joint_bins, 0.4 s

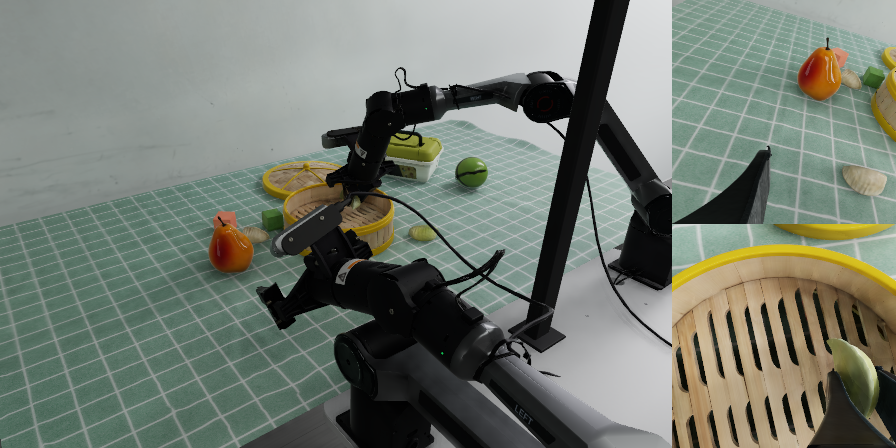R joints 44 133 -115 -24 62 61, 430 21 61, 43 -6 -90, -13 -99 1, 23. L joints 1 -1 -1 4 27 -18, 171 309 128, 93 4 -38, 13 -97 21, 100. Camera -335 594 511, 72 -50 -47, -57 -82 0

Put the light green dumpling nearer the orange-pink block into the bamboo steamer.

127 131 131 127 122 129 46 128 128 128 128 128 128 255
